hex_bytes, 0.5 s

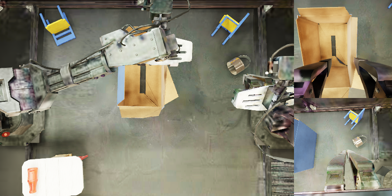R 258 604 116, -11 74 66, 99 9 7, 0. L 20 605 168, 2 98 18, 100 -1 -4, 42. Camera 848, -1 99 10, 100 1 0

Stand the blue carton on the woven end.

800800800800800800FFF7AD61087BB38A528F767A
